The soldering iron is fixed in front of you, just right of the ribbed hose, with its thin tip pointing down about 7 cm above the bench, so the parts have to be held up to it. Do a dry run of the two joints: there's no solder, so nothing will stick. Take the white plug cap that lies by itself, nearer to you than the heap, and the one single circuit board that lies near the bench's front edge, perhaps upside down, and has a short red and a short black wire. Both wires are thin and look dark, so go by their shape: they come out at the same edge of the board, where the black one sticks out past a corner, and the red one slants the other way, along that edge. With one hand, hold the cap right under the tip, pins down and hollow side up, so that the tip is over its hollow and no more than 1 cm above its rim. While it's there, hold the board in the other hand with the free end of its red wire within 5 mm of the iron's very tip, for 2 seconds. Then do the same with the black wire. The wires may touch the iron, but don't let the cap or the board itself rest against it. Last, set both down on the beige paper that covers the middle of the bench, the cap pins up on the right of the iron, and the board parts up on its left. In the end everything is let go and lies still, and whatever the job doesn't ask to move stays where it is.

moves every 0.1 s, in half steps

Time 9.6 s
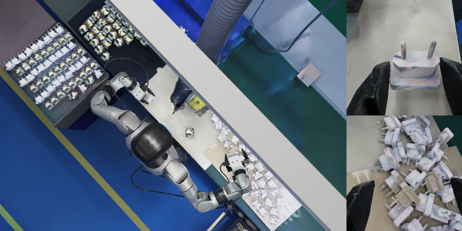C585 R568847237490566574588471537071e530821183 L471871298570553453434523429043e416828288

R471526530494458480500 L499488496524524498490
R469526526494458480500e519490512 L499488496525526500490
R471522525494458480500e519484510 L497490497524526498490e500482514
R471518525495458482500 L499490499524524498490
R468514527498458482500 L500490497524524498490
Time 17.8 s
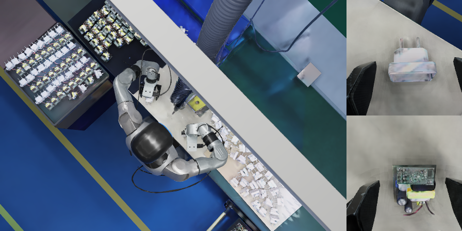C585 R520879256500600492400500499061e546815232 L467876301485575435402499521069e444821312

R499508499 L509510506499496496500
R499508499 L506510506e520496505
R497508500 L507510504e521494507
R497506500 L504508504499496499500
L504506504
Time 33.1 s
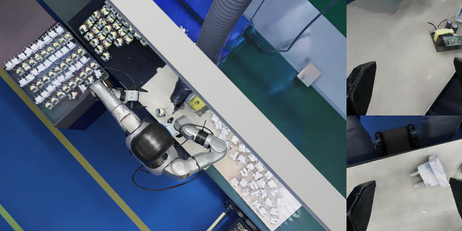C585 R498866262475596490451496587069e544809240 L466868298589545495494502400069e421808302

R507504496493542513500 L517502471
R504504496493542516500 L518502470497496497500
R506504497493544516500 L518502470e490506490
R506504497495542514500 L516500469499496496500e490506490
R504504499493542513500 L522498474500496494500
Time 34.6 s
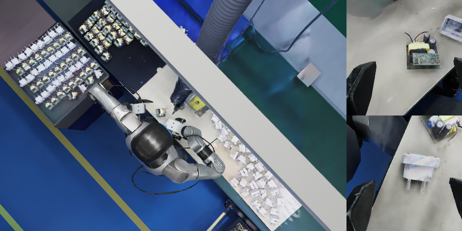C585 R497871266449583522539499592069e544825219 L473871286589545507506502400069e418813299

R496504507500514506500 L510496481497500494500
R493506507500516506500 L511496480497498494500
R490508510500520508500 L511496480
R490506510500520508500 L511494480
R494504506499514507500 L511494483
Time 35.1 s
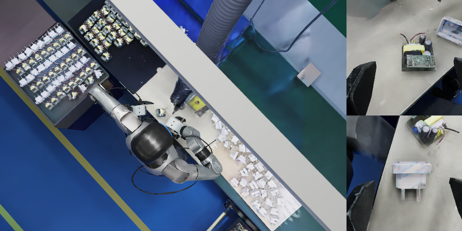C585 R496872269449580531551500586069e542829218 L474871284589544508508502400069e418814299

R497502500499506504500 L510494484
R497502497 L507492487
R494502494 L507492487
R496500493 L507492487
R496500493 L505492489
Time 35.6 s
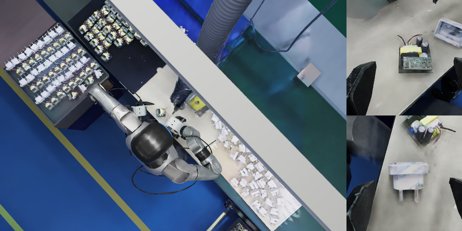C585 R496872269449580532553500585069e541829217 L475871283590543508508502400069e418814298

R494500494 L504494493
R496500496 L503496494
R499500496 L501498496
hold
hold
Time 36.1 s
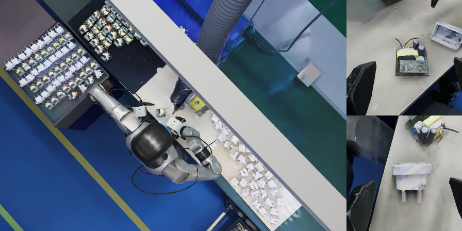C585 R496872269448580531553501585069e541829217 L475870283590543507507501400069e418815298

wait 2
R493512504501498499492 L510514501497498500492
R486522509503498497492 L517524500497498500492
R486526512504498496494 L517530505499496501494
R489522511504498496500 L513528507497498503500
R494516509 L509522506
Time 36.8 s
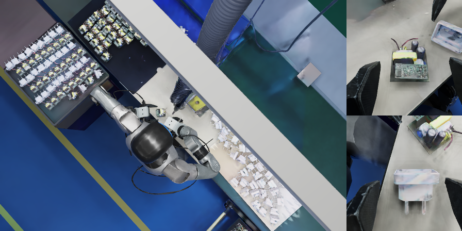C585 R493876269448580531551500586060e540831219 L479874282591541507509499400061e419820297

R494514509 L507518507
R494514509 L509514506
R492514509 L511514505
R493512507 L511516505
R494512509 L510514507
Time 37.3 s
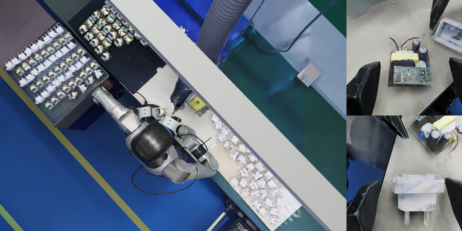C585 R491879270448580531551500586060e538833220 L481876282591542507509498400061e420822297

R496508507 L506510506
R499504504 L503506506
L501504504
R500500503 L500502506
R500500506 L500502506
R500500506 L500502506
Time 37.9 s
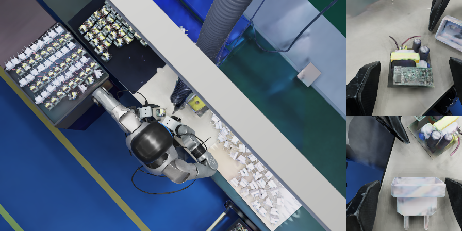C585 R491880271448580531551499586060e538833221 L482878282590542507509498400061e420823297

R500500503 L501502504
hold
hold
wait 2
R500500500501500499492 L500500500500500500492
R500500500501500499492 L500500500500500500492
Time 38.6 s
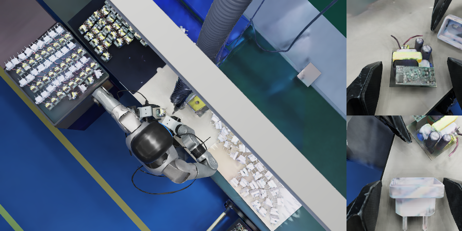C585 R491880271449580532551498586055e538834221 L482878283590543507509498400056e420823297

R500500500500500500484 L500500500500500500484
R501500499500500500484 L500500500500500500484
R500500500500500500484 L500500500500500500484
R500500500500500500484 L500500500500500500484
R500500500500500500492 L500500500500500500484
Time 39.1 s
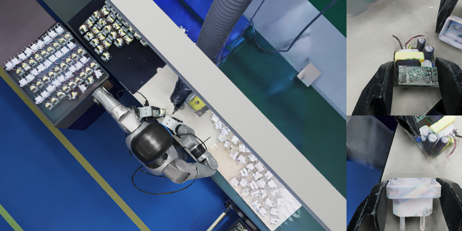C585 R491880271449580532551498586043e538834221 L482878283590543507509498400036e420823297

R500500500500500500492 L500500500500500500484
R500500500500500500492 L500500500500500500492
L500500500500500500492
R503472497501502504490 L500480500500500500492
R503444494504502507490 L500460500
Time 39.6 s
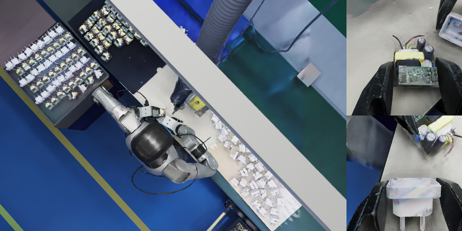C585 R491877271449579533551497586043e538833219 L481876283590543507508499400035e420821298

R507450482510506521490 L504450501501506501490
R512474473513510532490 L506452500503512506490
R515488476519510541490 L507464501503520511490
R513484487525508541490 L508472500502524513490
R518480501528508541490 L509480503500524514490
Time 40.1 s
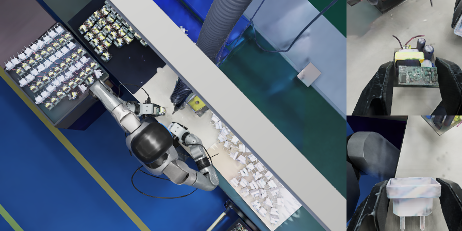C585 R494873265434561545558503581043e538831204 L482868284587550497495503400035e421809302

R520478511528506541490 L509482503502524516490
R526474522528504541490 L509482503502524516490
R527474526526504539490 L507484501502524516490
R519480518517504525490 L504490501500514508490
R520484514515504522490 L506490503500514508490
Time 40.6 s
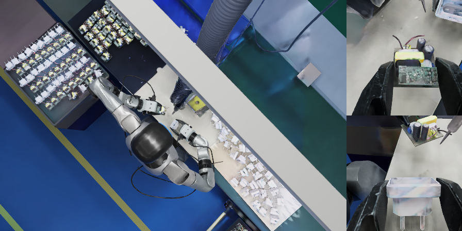C585 R497870269423534555559504581043e534834203 L483865285579559484479503402035e423800303

R519486512515504522490 L507488504502514507490
R520486514515504525490 L507488507503514508490
R516490510510504518490 L506492503501510504490
R514492508514508520490 L506490506502512507490
R514492508523510525490 L509486508504518510490
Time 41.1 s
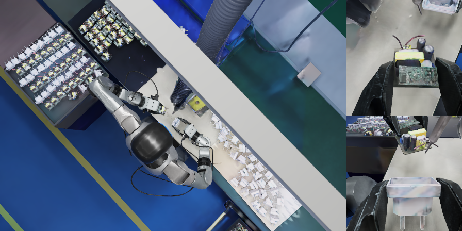C585 R499868272420518558559504580043e531837205 L483864286574564478470502405035e424797303

R513494507519510521490 L509488508503516508490
R517498503520512519490 L507488507503516508490
R513500498523514522490 L507488510504518510490
R510502501519514518490 L509488508504516507490
R513504496507510507490 L506492506501508504490
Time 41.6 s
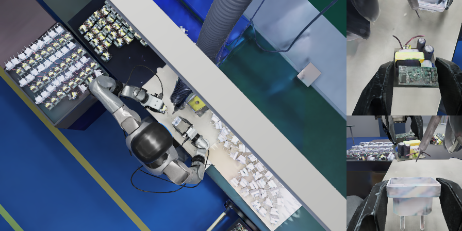C585 R501867273425493565566501576043e523844210 L484861287564570469456500410035e425794303

R508502494 L504496504
R503500497 L506494506
L507494507
L507494507
L506496506
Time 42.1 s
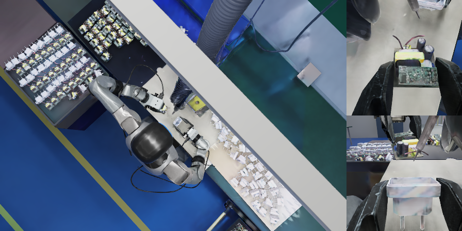C585 R501867273426493566566501575043e523844210 L485861287564570469456500410035e425793303

L503498503
hold
hold
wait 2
R492502511 L510500498500498500490
R483504520 L517498494501496501490
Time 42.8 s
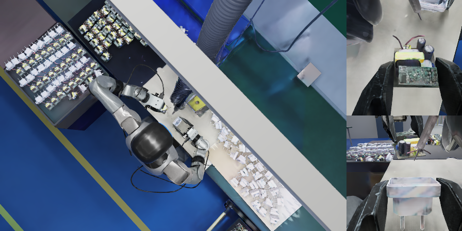C585 R501867274426492567567502574043e523844210 L486861287564570469456501410035e425794303

R482504522 L518498490
R482502519 L515500490500496500490
R485502519 L513502493
R483500517 L511502494500496500490
R486500514 L510500496
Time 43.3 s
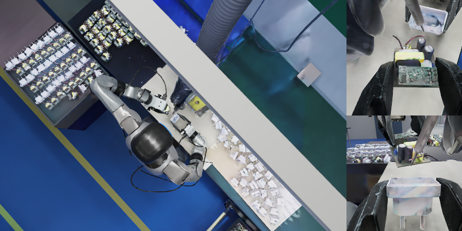C585 R498867277426492567567502574043e522845213 L489861286565571471459501409035e425796304

R486498512 L508502494
R485496513 L506506494
R485494513 L506506494
R489494509 L504504496
R492494506
